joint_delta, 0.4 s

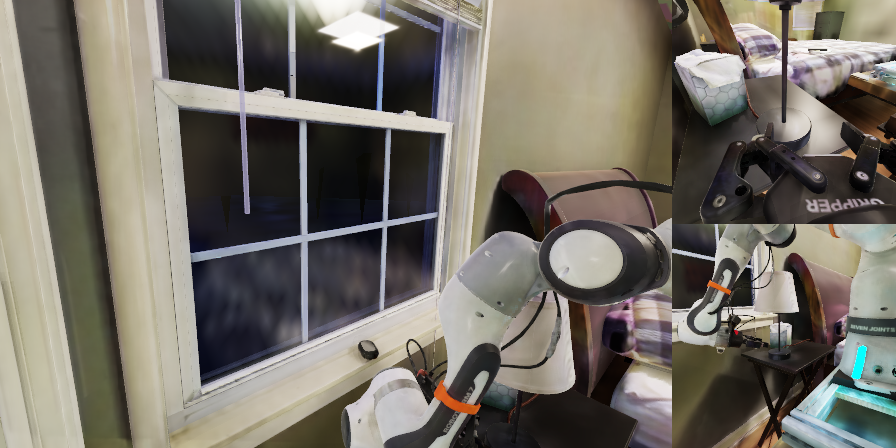R joints -7 59 21 -98 -62 77 -13, 448 -115 91, -45 -86 -25, -88 47 0, 89. Camera 224 542 680, 74 -65 -20, -66 -75 1

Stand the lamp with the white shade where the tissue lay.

done
